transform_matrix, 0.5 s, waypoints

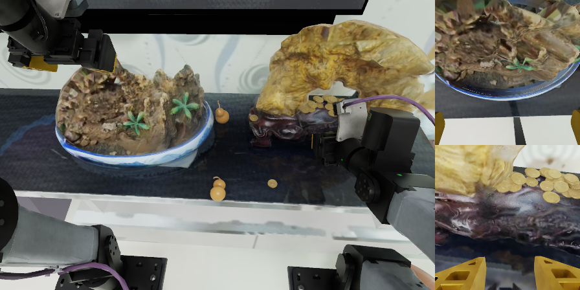R 294 -222 111, 86 9 -51, 14 -99 5, 34. L 278 273 298, 45 -1 -89, -2 -100 0, 93. Camera -84 -4 546, 62 6 -78, 7 -100 -3
right matrix: 0.496 0.136 0.858 0.294 0.109 -0.990 0.094 -0.222 0.862 0.047 -0.505 0.111; gripper: 0.034
left matrix: 0.893 -0.018 0.450 0.278 -0.017 -1.000 -0.007 0.273 0.450 -0.001 -0.893 0.298; gripper: 0.093

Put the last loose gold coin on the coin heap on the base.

right matrix: 0.615 0.289 0.734 0.253 0.214 -0.957 0.198 -0.167 0.759 0.035 -0.650 0.083
left matrix: 0.893 -0.018 0.451 0.278 -0.017 -1.000 -0.008 0.273 0.451 -0.001 -0.893 0.298
